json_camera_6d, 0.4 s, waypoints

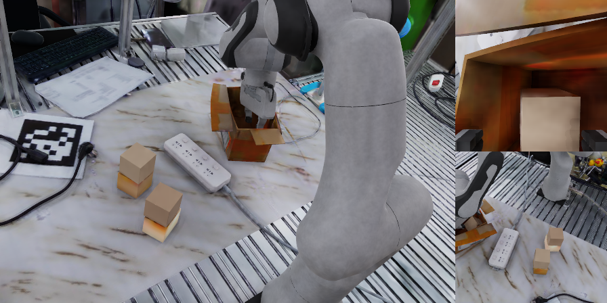R 76 -83 1132, -12 95 30, -27 -32 91, 78. Camera 815, 24 -68 -69
{"arm": {"position": [0.076, -0.083, 1.132], "rotation": [-0.954, -0.026, -0.298, -0.274, -0.325, 0.905], "gripper": 0.078}}

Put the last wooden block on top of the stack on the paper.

{"arm": {"position": [0.068, -0.076, 1.152], "rotation": [-0.953, -0.033, -0.300, -0.278, -0.291, 0.915], "gripper": 0.078}}
